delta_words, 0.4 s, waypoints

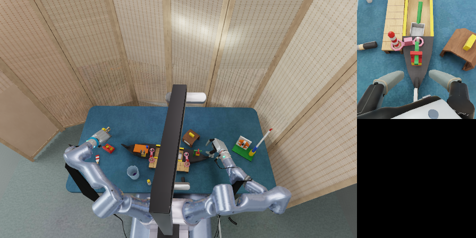R 201 1154 538, -65 75 5, 10 3 99, 37, tips 3 70 132, 5 129 139, -7 87 84, -25 86 81, -44 91 80. L -503 1246 609, -27 96 -5, 47 18 86, 26, tips -1 69 136, 1 119 143, 11 83 87, 29 83 82, 48 89 80. Camera 1333, 1 83 55, 100 -2 0

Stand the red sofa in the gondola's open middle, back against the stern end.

R right 0 tipaway 0 open 3t500501500i500499500 L left 8 down 48 near 2 tipaway 0 open 6t500501500i500499500
